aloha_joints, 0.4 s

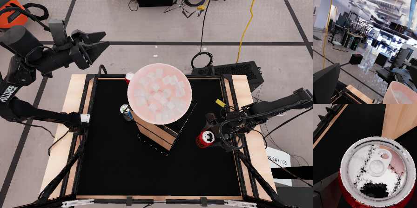R joints 18 45 39 -36 -5 -3, -95 -218 187, -31 68 -67, 91 41 -1, 66. L joints 18 65 98 -28 -7 -22, 116 167 579, 43 -90 10, -85 -36 38, 79. Camera -249 6 924, 41 1 -91, 1 -100 -1
[0.314, 1.126, 1.716, -0.491, -0.129, -0.382, 0.99, 0.315, 0.781, 0.677, -0.634, -0.084, -0.059, 0.83]

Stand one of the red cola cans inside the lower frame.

[0.314, 1.126, 1.716, -0.491, -0.129, -0.382, 1.00, 0.283, 0.891, 0.691, -0.528, -0.077, -0.053, 0.63]
